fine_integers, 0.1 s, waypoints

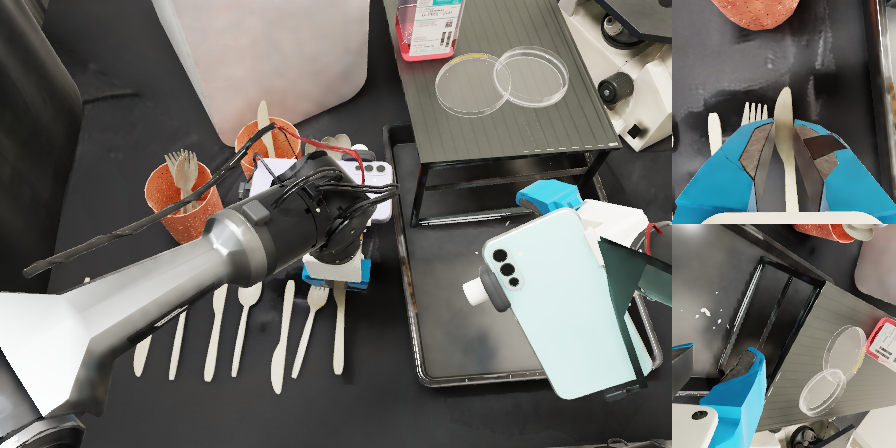R 261 -233 195, 62 10 -78, 70 37 61, 45. L 268 -12 42, 18 -5 -98, -18 -98 2, 14. Camera 3 -7 715, 46 -1 -89, -7 -100 -3
26120,-23349,19504,14040,21542,6043,4508,26788,-1219,4198,30828,-2822,2793,1440

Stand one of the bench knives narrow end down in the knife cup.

26118,-23338,19501,14178,21512,6010,4514,29015,-578,12806,29211,-3793,4700,870
